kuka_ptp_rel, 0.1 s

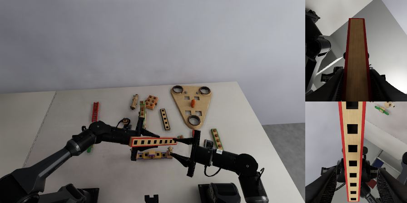R joints -2 35 -29 71 67 61, 133 -114 307, 44 85 -28, -79 22 -57, 51. L joints -37 78 -52 -81 52 -44, 162 -37 308, -2 -94 -35, 78 -24 57, 31. Camera -96 -35 887, 62 0 -79, -3 -100 -3

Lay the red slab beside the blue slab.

R: PTP_REL {A1 6.22, A2 1.10, A3 0.27, A4 -0.33, A5 -6.25, A6 1.04}
L: GRIP(0.0)
